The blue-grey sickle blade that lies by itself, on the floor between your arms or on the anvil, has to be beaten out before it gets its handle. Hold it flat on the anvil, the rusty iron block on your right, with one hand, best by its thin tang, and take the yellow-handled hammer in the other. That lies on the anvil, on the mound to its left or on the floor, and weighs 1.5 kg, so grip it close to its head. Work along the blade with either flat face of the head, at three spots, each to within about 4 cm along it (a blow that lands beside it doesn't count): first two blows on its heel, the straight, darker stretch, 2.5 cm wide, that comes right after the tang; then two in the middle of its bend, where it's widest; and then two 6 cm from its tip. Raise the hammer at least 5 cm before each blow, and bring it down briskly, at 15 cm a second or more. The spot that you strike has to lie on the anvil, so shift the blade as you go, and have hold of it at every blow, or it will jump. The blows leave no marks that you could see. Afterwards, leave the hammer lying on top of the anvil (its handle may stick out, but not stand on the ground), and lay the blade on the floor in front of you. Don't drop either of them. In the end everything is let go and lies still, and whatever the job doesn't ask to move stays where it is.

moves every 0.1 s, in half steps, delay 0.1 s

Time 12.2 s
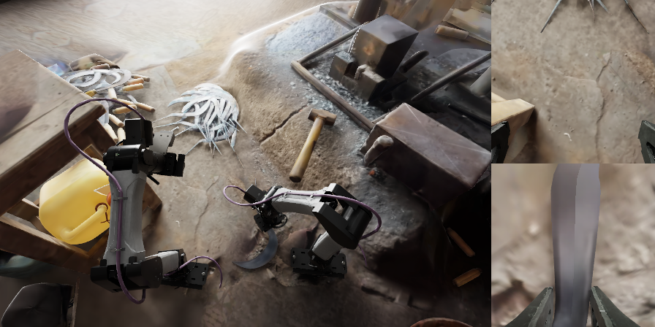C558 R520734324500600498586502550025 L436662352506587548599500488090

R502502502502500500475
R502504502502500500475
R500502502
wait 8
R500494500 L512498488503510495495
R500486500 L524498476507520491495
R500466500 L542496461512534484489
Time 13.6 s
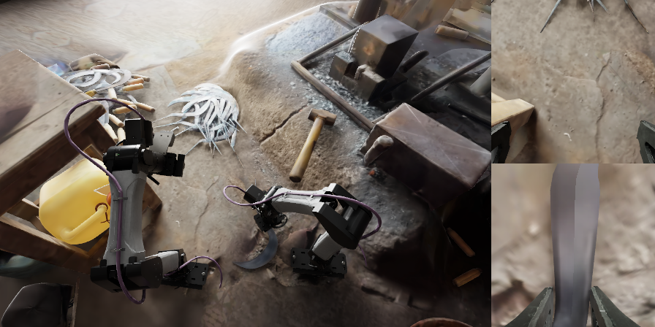C558 R520734324500600498586502550025 L436662351507587548599500487087

R498444502500498500490 L553492451515544481492
R493422509500490502490 L562494447519550479488
R488410514501482504490 L568500444519554479492
R487420518501470504490 L571508442518556477488
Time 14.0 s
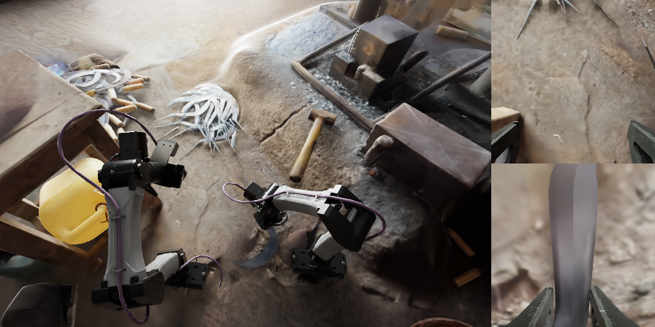C558 R520730325500600498586501551025 L441661344519584551596495473074

R489434518498458500490 L573512441518558477492
R489444522496450501490 L573520441518560477488
R488450524496444501490 L573526439520560476491
R486454527496440501490 L570532442520558474486
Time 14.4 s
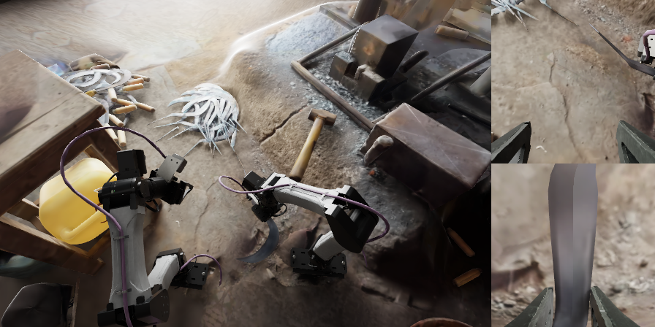C558 R517720331497600500575502566025 L451665334541576550584489447057

R486456525496438503490 L568534442522558472491
R486454527496438503490 L563536453525556469488
R486454527497438505490 L560538460529552467492
R484456525497438505490 L548536474535546464494
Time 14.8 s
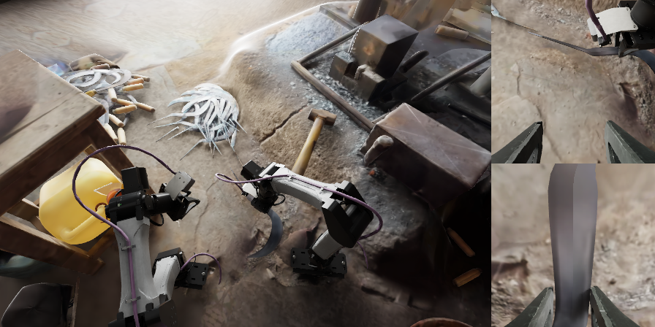C558 R515715337497600500554501584025 L458674326560567544568487428041

R484456523497438505490 L538530488542542461500
R485458521495438505490 L523522506551532463500
R485458521495438505490 L513516518555524465500
R487458520495438507490 L507502519552516471500
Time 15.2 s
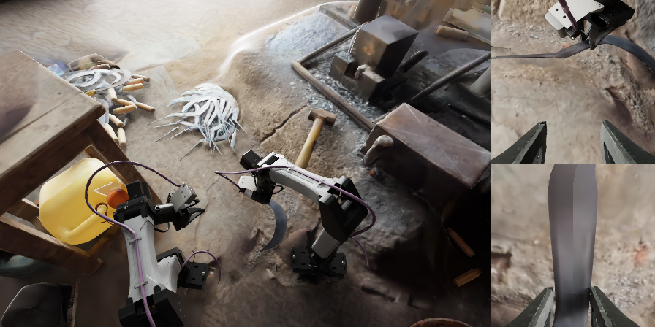C558 R513710344496600501528500596025 L462683324576551540553487416037

R487458518495438507490 L503490518545510476500
R489460518493438507490 L506480511534506482500
R489460518493438505490 L507480505524504486500
R491462518493438505490 L510480500514502488500
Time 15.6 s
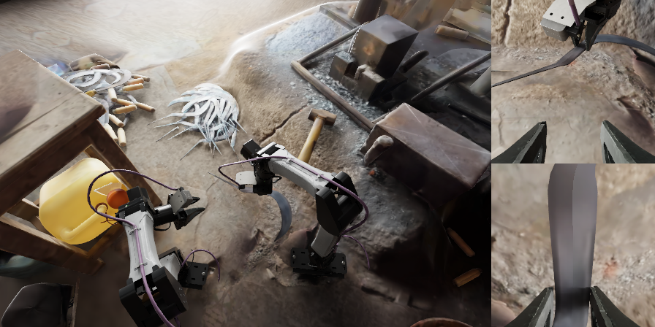C558 R512707349494600500504500600025 L461686327581539544549497413037

R492462515495438507490 L508482499508502487500
R496462513495438507490 L508484497506500487500
R498464512493438507490 L508486497504500487500
R498464512493436505490 L509488494500500488500
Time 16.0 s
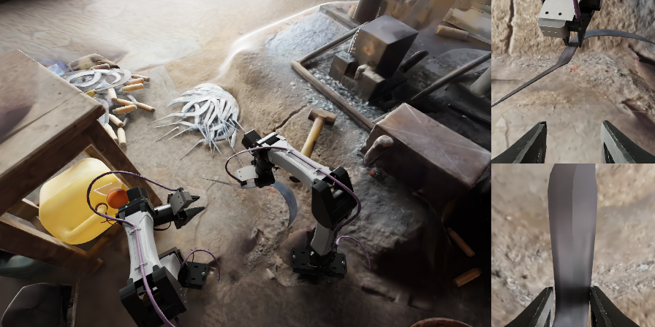C558 R511703355493600499476499597025 L461685328582536545548502412037

R500466510493436505490 L507492495498500490500
R501466508493438507490 L506496497497500494500
R502468502493444507490 L504500497
R502472498493454505490
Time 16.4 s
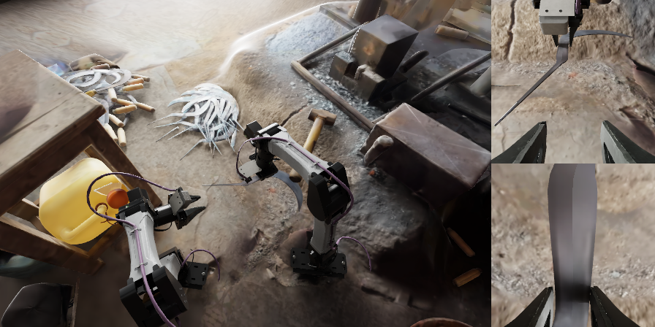C558 R512699362491600497447498585025 L462683328583532545548501412037

R501476494493460505490
R501476492493466505490
R501476494493468505490
R501476494495472505490
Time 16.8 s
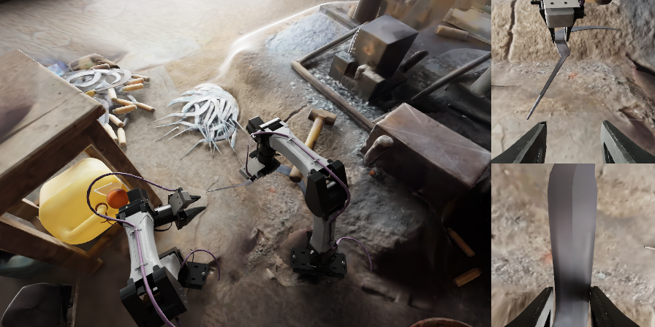C558 R513698364491599496432497573025 L462683327583532546548500412037

R499478492495474505490
R500478490492476503490
R498480488492482503490
R498482486492488503490
